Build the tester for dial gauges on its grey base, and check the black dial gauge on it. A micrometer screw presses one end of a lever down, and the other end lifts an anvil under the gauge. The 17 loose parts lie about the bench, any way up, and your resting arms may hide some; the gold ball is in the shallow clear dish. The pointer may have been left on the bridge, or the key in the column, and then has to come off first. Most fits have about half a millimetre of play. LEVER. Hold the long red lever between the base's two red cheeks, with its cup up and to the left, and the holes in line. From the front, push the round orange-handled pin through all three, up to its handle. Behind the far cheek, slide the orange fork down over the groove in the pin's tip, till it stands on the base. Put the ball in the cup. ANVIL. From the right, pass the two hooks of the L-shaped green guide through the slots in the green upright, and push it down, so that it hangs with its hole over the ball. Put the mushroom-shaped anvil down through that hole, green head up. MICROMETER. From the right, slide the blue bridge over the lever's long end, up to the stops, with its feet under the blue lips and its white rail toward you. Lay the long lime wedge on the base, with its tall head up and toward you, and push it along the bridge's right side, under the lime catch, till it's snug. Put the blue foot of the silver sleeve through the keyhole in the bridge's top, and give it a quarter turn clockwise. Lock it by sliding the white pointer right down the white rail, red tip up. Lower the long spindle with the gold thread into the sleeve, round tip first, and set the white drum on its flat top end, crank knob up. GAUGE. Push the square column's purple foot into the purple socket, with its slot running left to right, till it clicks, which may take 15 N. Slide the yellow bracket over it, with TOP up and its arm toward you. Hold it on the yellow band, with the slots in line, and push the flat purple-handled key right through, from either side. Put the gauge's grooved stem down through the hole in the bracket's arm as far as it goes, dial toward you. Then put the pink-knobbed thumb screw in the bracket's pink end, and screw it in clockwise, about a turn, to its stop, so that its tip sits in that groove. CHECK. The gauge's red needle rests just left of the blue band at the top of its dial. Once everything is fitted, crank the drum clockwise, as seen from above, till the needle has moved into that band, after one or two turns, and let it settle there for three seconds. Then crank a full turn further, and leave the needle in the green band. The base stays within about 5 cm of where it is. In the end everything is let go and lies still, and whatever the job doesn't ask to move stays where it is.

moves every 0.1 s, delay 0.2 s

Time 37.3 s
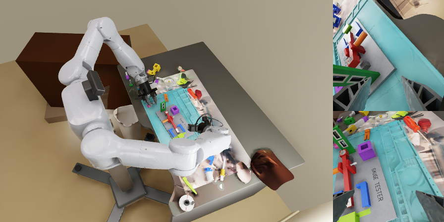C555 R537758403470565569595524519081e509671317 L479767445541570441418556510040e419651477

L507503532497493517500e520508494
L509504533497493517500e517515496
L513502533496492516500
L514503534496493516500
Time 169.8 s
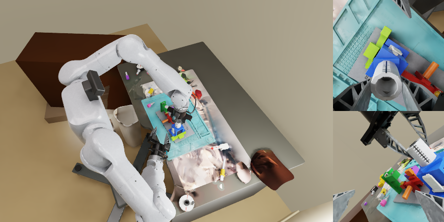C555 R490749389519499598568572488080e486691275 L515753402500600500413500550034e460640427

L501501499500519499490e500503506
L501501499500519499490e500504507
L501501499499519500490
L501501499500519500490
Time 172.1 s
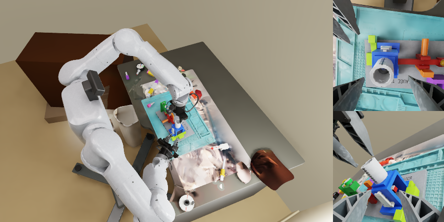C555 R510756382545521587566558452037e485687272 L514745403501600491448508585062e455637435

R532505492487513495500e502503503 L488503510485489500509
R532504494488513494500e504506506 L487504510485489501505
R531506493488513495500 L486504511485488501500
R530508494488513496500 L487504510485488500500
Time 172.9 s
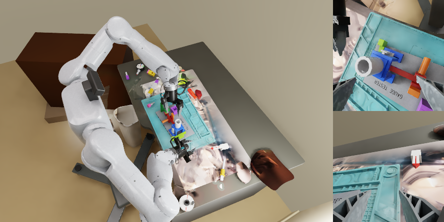C555 R537763372577540549544523413036e490689278 L508745411512588454426539555082e440642461

R534506496488513495500 L488503509485489501500
R520502500493507496500 L492503504491493500500
R519504504497503498500 L491504505491493500500
R523507500496504499500 L491502504489492500500
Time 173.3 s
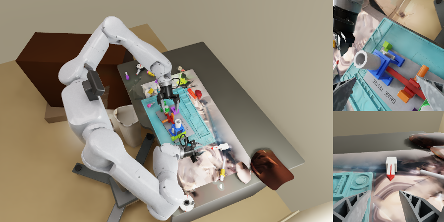C555 R550766368587542527528504404036e494693287 L504746416520577440419548534082e431648470

R522504500497503498500 L490504507491493501500
R510500503 L490503505489493501500
R503500502 L490502506486491500500
R500499502 L488504510485489501500e474522514
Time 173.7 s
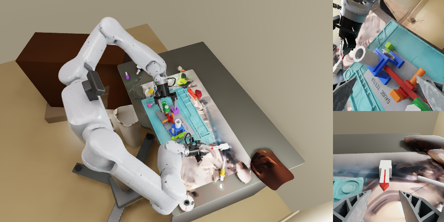C555 R557768368589541522524499403036e496694291 L502747418527569433417552520082e425652475

R500499502 L489504509487490501500e476520512
L492502505490493500500
L494501503493495500500
L495501503494496500500
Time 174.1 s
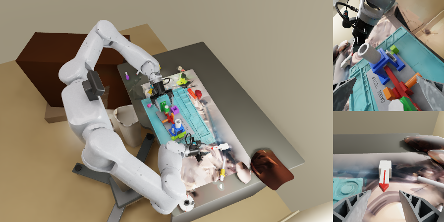C555 R557768368589541522524499403036e496694291 L499747422537556426416554499082e417659479

L494501503494497500500
L494502503495497501500
L495502503496496501500
L495502503495497500500
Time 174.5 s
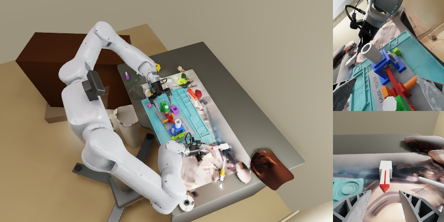C555 R557768368589541522524499403036e496694291 L497747423541550424416554490082e414661481

L495502501496498500500
L497502501
hold
L498500499
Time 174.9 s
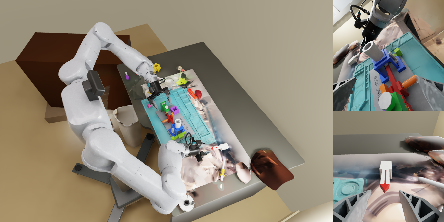C555 R557768368589541522524499403036e496694291 L496748425544546423417553484082e412663481

L498500498
L498500498
hold
hold
hold
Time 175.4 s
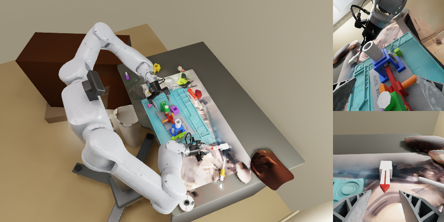C555 R557768368589541522524499403036e496695291 L496748424544546423417553484082e411663481

R508504502
R516507504
R522509505
R522510506
R516508504
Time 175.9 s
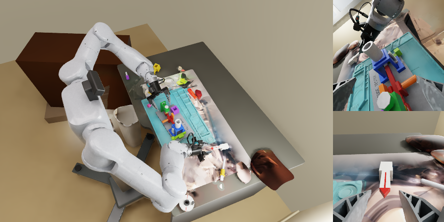C555 R561769369589541522524500403036e497695293 L495748424544546423417553484082e411663481

R510506502
R504504501499500500464
R501502500499501500464
R499502499500500501478
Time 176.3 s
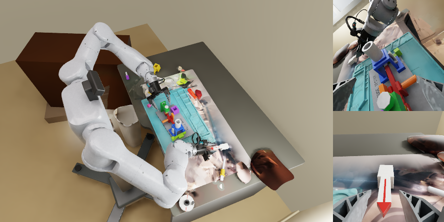C555 R568772371589540522524500403030e498697296 L495748424544546423417553484082e411663481

R499502499500500501485
R500501498500500500485
R499502498499500500485
R499500499
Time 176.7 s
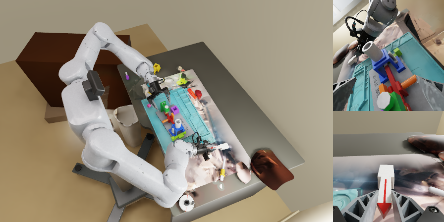C555 R568772371589541522524500403016e498697297 L495748424544546423417553484082e411663481

R500497499
R500489500
R500483500
R502478500
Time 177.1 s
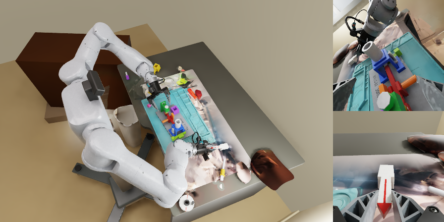C555 R567771371588541522524499403016e498696296 L495748424544546423417553484082e411663481

R502477499
R502485499
R502493500
R502498500
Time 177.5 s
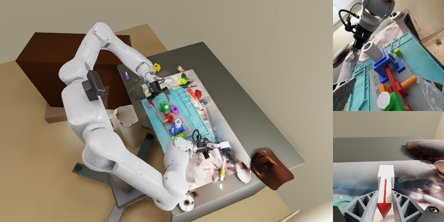C555 R567765371588541522524499403016e498693294 L495748424544546423417553484082e411663481

R501498500
R501498500
R501498500
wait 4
R491493499501499499490
R482486498501498499490
R476483498502491497490
R475483498502485494490
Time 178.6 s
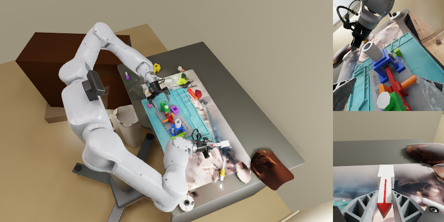C555 R565761371589540523525500403016e497692291 L495748424544546423417553484082e411663481

R478487495502484494490
R480489496503483494490
R483490496503483493490
R483492495502484493490
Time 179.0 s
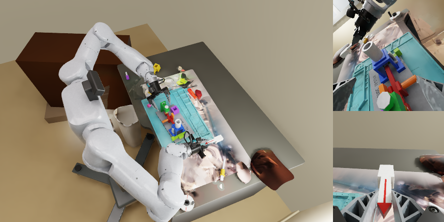C555 R556754372585531543545501411016e493687282 L495748424544546423417553484082e411663481

R483493497502483493490
R483493498502483493490
R485494496502484493490
R485494497502483494490
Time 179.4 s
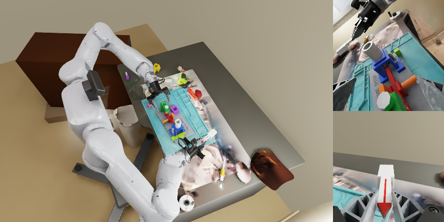C555 R548749374573519565567498426016e488684275 L495748424544546423417553484082e411663481

R486495498501483493490
R487493498500484492490
R487493500499484491490
R487493500499483491490
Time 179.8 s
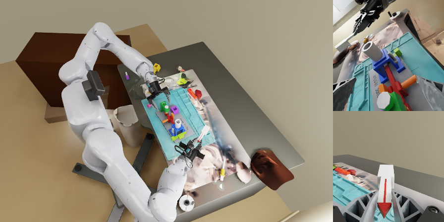C555 R541745374556511582583492445016e486682272 L495748424544546423417553484082e411663481

R488494500499483491490
R488494500498484491490
R488494501498484491490
R488493502498483490490
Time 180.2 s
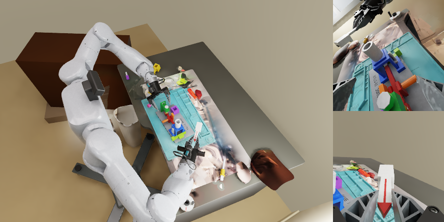C555 R535742375534506594593481467016e485680271 L495748424544546423417553484082e411663481

R489493502498483490490
R489492504499483490490
R489493504499484490490
R489494505498484490490
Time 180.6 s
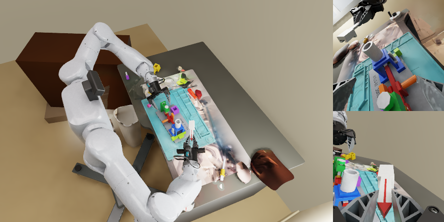C555 R529739376511506599594467492016e486679272 L495748424544546423417553484082e411663481

R489493505496484490490
R490493505495484489490e502502503
R490493504495485488490e501502502
R490495503495486488490
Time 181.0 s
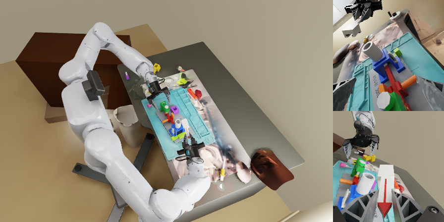C555 R523737378488511599588455516016e489679274 L495748424544546423417553484082e411663481

R489497504495486488490
R491493506495486488490
R490494505495485488490
R491494506495485488490
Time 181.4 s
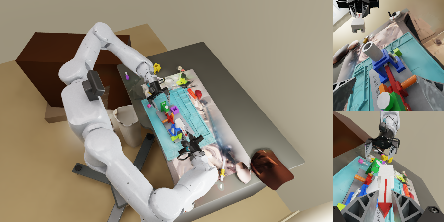C555 R518735379470522593573443537016e490678276 L495748424544546423417553484082e411663481

R491494506495485488490
R491494506495486488490
R491494506494487487490e504499506
R490495507493487486490e504499505
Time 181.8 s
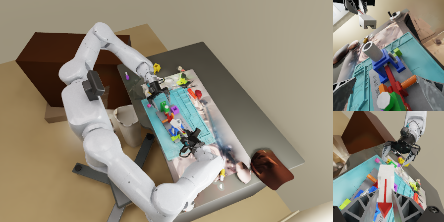C555 R514734380456536583553436556016e493677278 L495748424544546423417553484082e411663481

R490496507493489486490
R490497506493489486490
R491495507493489485490
R491496507492490485490
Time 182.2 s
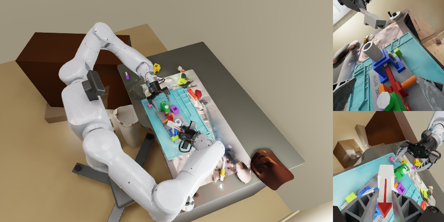C555 R511733382452553570530435570016e495675281 L495748424544546423417553484082e411663481

R490495507492489485490
R491496507493489485490
R492496508493489485490
R492497507492490485490
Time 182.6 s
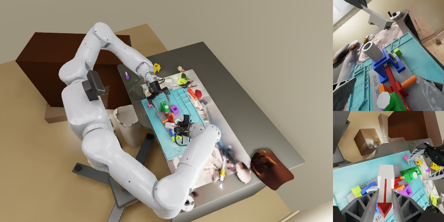C555 R508732384457571555506441580016e497672283 L495748424544546423417553484082e411663481

R492497507492491484490
R492498507492491484490
R493498508492493483490
R493498509492494483490
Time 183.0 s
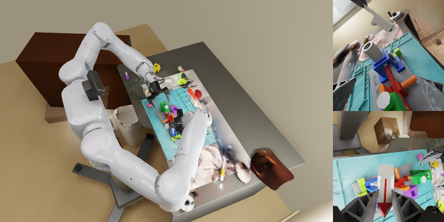C555 R506732386468585541483452586016e500669288 L495748424544546423417553484082e411663481

R492498508492494483490
R493499508492494482490
R493501508492494482490
R493502508492495483490
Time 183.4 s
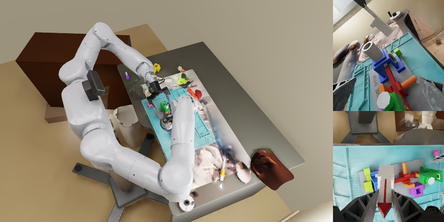C555 R504731389488595528467470589016e503665295 L495748424544546423417553484082e411663481

R495503509492495483490
R496504510491494483490
R497507509494495489490e504479530
R497509507497497495490e501480520
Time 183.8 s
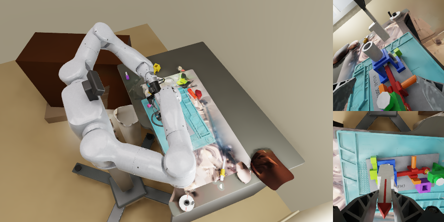C555 R504732392512598517457490590016e506662304 L495748424544546423417553484082e411663481

R503507503498499496490
R502507503
R501507503499500499490
R501507502498500499490e499490510
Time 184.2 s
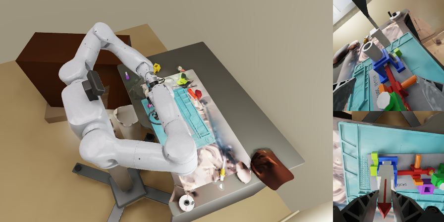C555 R503735394519597513453497588016e507656312 L495748424544546423417553484082e411663481

R501507502e499487511
R503504502499499497490
R502503501
R500503500
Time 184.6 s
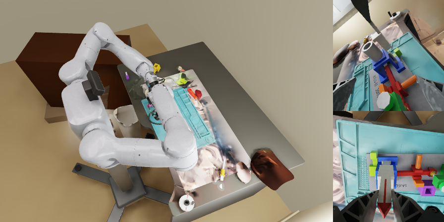C555 R504737395521597512453499588016e507654315 L495748424544546423417553484082e411663481

R500502500
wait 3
R500503500
R500505500
R499507500
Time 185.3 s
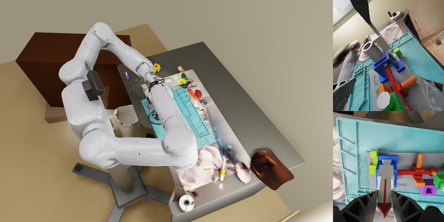C555 R504738396522597512453500588016e507654316 L495748424544546423417553484082e411663481

R499505500
R499504499e499494504
R500505500e499493504
R501504499
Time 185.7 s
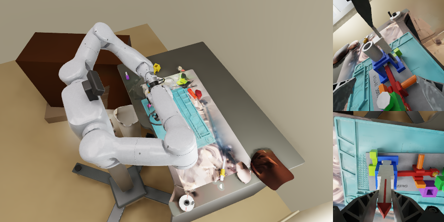C555 R504740396522597512453500588016e508654317 L495748424544546423417553484082e411663481

R500505500
R500506500
R501504500
R501504500
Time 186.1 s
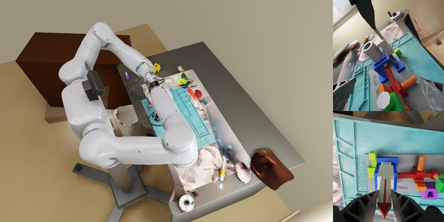C555 R504741396522597512452500588016e507653318 L495748424544546423417553484082e411663481

R501505500
R500506500
R500504500
R500504500
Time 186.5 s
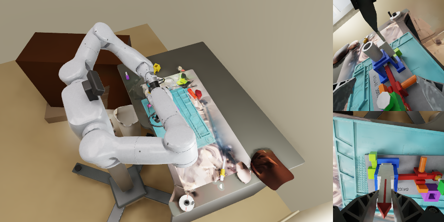C555 R504743395522597512452500588016e508654318 L495748424544546423417553484082e411663481

R501505500
R501506500
R500504500
R500504500
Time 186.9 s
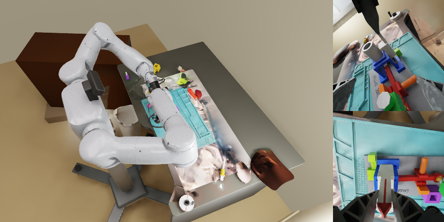C555 R504745395522597512452500588016e508654318 L495748424544546423417553484082e411663481

R501505501
R501506500
R500504500
R500504500
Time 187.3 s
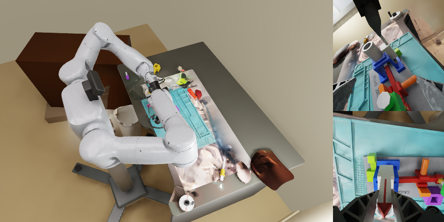C555 R504747395522597512452500588016e508655319 L495748424544546423417553484082e411663481

R501505500
R501506500
R500504500
R500504500
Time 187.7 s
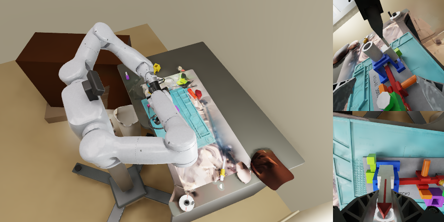C555 R504748395522597512452500588016e508656319 L495748424544546423417553484082e411663481

R501505500
R501506500
R500504500
R500502500
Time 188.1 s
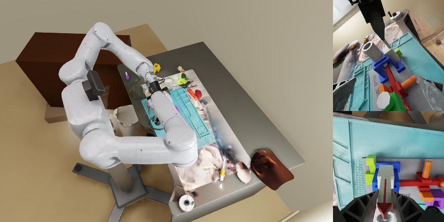C555 R504750395522597512452500588016e508657320 L495748424544546423417553484082e411663481

R500500500
hold
R500499500
hold
R500500500500500500514
R500500499500500500513
R500500499500500500510
hold
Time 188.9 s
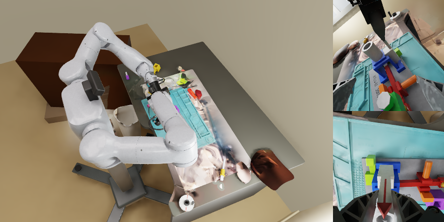C555 R504750395522597512452500588021e508657320 L495748424544546423417553484082e411663481

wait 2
R497489498
R495478497
R504470490502504502507
R512467482504507504507
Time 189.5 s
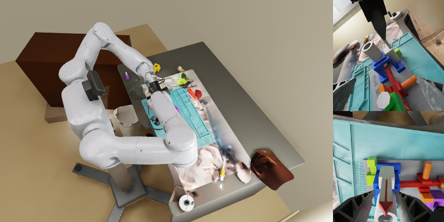C555 R503748394521597511453500588027e508656318 L495748424544546423417553484082e411663481

R519477478507513506505
R520488479508516508500
R519497479508517509500
R519499479508516509500
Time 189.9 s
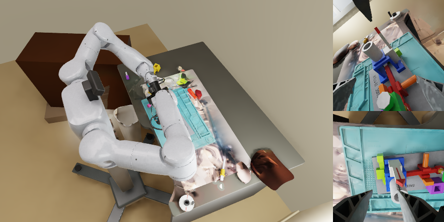C555 R506738388516598515464492593033e505653305 L495748424544546423417553484082e411663481

R519500479508516509500
R519501478507517510500
R518503478507517510500
R519504478507517509500
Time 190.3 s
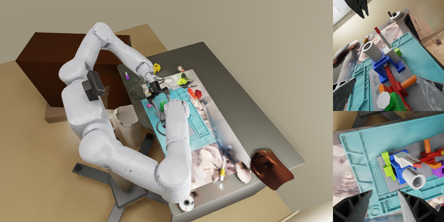C555 R513737380508597524487477597033e500657291 L495748424544546423417553484082e411663481

R518504478507517509500
R518504479508517510500
R518505478508516510500
R519507477507517509500
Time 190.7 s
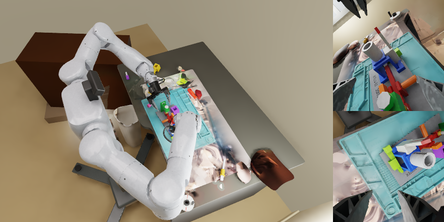C555 R520738373502594533512467594033e494661280 L495748424544546423417553484082e411663481

R519507478507517509500
R518507478507516510500
R518508478507516510500
R518508478507517509500
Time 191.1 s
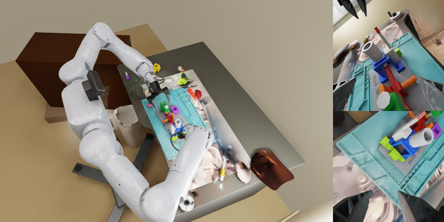C555 R527739365498590543537460584033e488665273 L495748424544546423417553484082e411663481

R518509478507517509500
R518509478507516510500
R518510477507516510500
R518511477507516509500
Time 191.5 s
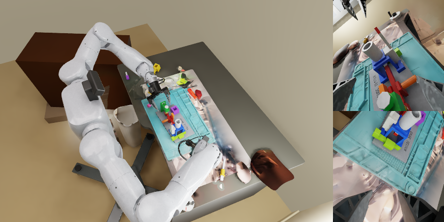C555 R533742357498584554560458568033e484667269 L495748424544546423417553484082e411663481

R518512477507516509500
R518512478507516510500
R518513478507516510500
R518514477506516509500
